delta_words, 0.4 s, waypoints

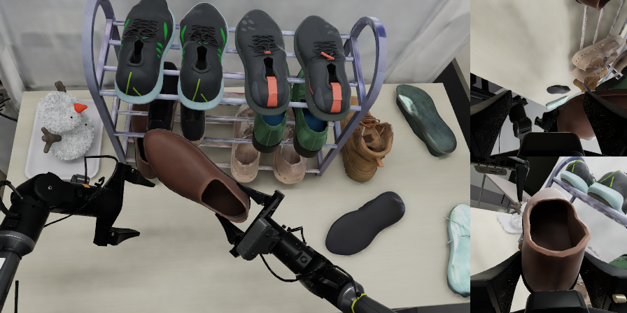R 63 794 279, -72 13 69, 54 -52 66, 73. L -133 801 265, 63 76 16, 25 -40 88, 99. Camera 1046, 8 90 44, 100 -9 0

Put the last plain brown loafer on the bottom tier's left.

R left 19 up 65 near 1 tipaway 1 ccw 2 tipleft 11 close 40 L right 5 down 8 away 10 tipaway 2 tipleft 1 open 1
